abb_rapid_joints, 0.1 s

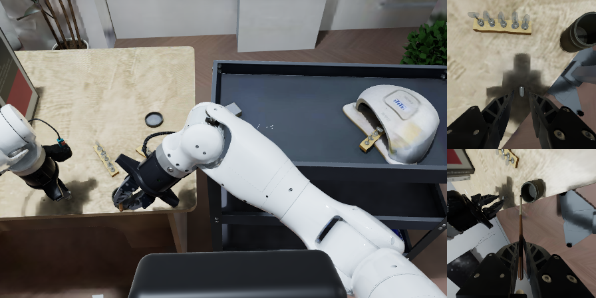R joints -45 -86 36 -75 157 25 -70, 365 211 130, -19 71 -68, -35 -70 -63, 4. L joints -2 -33 38 -72 -53 33 -40, 447 382 34, 9 -11 -99, -78 -63 0, 23. Camera 4 12 832, 58 -2 -82, -2 -100 1
T_ROB_R: MoveAbsJ [-45.2,-86.4,35.9,-74.8,157.0,24.6,-70.0], vmax, fine, tool0;
T_ROB_R: g_MoveTo 4.0;
T_ROB_L: MoveAbsJ [-2.4,-32.9,38.0,-71.9,-53.0,32.6,-40.4], vmax, fine, tool0;
T_ROB_L: g_MoveTo 23.3;

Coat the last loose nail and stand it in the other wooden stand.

T_ROB_R: g_MoveTo 0.0;
T_ROB_L: MoveAbsJ [0.3,-34.4,36.8,-70.4,-55.6,33.4,-37.9], vmax, fine, tool0;
T_ROB_L: g_MoveTo 20.5;
